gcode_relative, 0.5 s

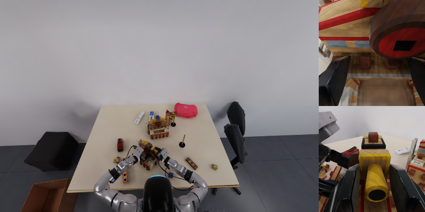R 331 33 157, 60 80 2, 80 -60 0, 31. L 339 104 93, 69 -51 -51, -60 -80 -1, 67. Camera -61 -8 1004, 70 1 -72, 2 -100 1

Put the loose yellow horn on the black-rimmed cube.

T1 G91 G1 X4.4 Y5.1 Z0.0 A0.0 B0.0 C0.0 S0.0
T2 G91 G1 X0.8 Y1.7 Z0.4 A0.3 B0.1 C0.2 S67.1
